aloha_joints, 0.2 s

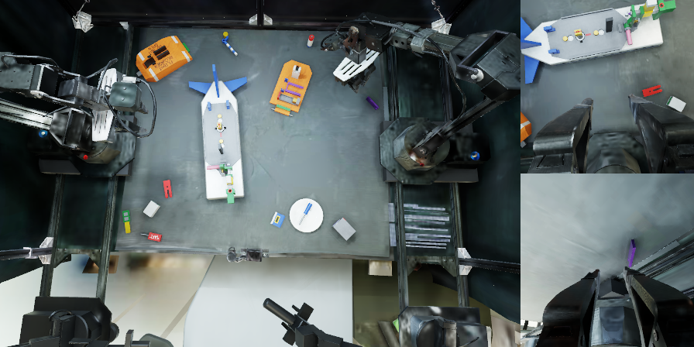R joints -47 3 30 0 75 2, 180 -296 89, -24 -23 -94, 67 -74 1, 23. L joints -5 -48 39 3 71 -3, -2 264 262, 0 -49 -87, -100 3 -2, 36. Camera -248 -16 963, 18 0 -98, 3 -100 0
[-0.092, -0.845, 0.674, 0.054, 1.233, -0.060, 0.56, -0.823, 0.061, 0.530, 0.007, 1.306, 0.032, 0.37]

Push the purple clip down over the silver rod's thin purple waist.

[-0.088, -0.851, 0.686, 0.054, 1.237, -0.097, 0.58, -0.951, 0.078, 0.633, -0.028, 1.238, -0.062, 0.35]
